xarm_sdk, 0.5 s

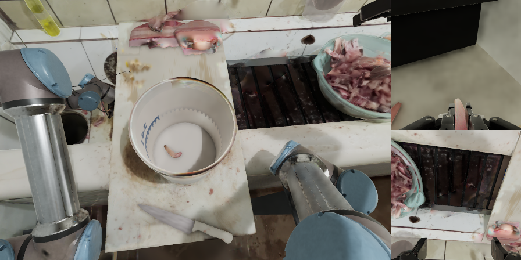R 372 -494 424, 48 0 -88, -2 100 -1, 87. L 543 150 -237, -35 -64 -69, -86 50 -2, 17. Camera 30 12 758, 36 -12 -92, -19 -98 5
right.set_servo_cartesian([371.7, -493.9, 424.0, -179.5, 28.8, -178.7])
right.set_gripper_position(847)
left.set_servo_cartesian([542.7, 149.6, -236.6, -178.2, -46.6, -121.5])
left.set_gripper_position(161)

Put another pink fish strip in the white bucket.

left.set_servo_cartesian([560.1, 272.0, -189.9, -176.3, -30.6, -120.3])
left.set_gripper_position(156)
